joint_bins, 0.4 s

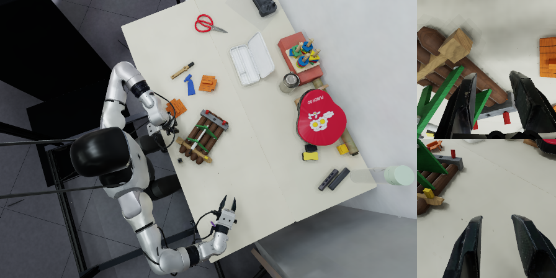R joints -23 -90 52 14 80 -26 51, 294 -250 120, 59 72 -37, 77 -64 0, 29. L joints -70 77 -72 -46 27 -15 -72, 196 105 77, 21 -8 -97, 5 100 -7, 34. Camera 240 -160 1040, 7 17 -98, 93 -37 0

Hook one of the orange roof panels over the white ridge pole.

128 128 128 128 128 128 128 91 135 147 134 121 108 173 123 104
